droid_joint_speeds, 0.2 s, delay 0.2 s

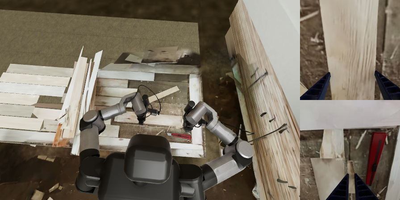R joints -54 -73 41 -115 -83 90 53, 332 -249 73, 1 -1 -100, -100 0 -1, 12. L joints -71 35 -56 -88 70 87 115, 388 35 17, 1 -16 -99, -100 0 -1, 79. Camera 23 -27 1141, 42 2 -91, 9 -100 1

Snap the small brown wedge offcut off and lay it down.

[0.16, -0.09, -0.03, -0.56, 0.02, -0.11, 0.44, 1.00, 0.00, 0.00, 0.00, 0.00, 0.00, 0.00, 0.00, 0.40]
